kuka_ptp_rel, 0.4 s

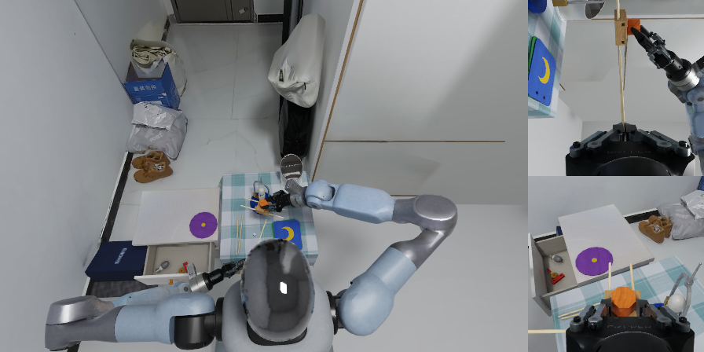R joints 46 40 -89 114 87 -24 -7, 460 11 254, 26 66 -71, 92 -38 -1, 32. L joints 42 -5 54 -122 -121 1 47, 238 76 221, 41 -91 -2, -1 -2 100, 3. Camera -81 20 1327, 54 -1 -84, -5 -100 -2

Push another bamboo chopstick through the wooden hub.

R: PTP_REL {A1 0.27, A2 0.03, A3 -0.36, A4 0.01, A5 0.13, A6 0.20, A7 -0.02}
R: GRIP(0.0)
L: PTP_REL {A1 -0.73, A2 0.37, A3 -0.62, A4 0.49, A5 -1.07, A6 2.39, A7 0.79}
L: GRIP(0.0)
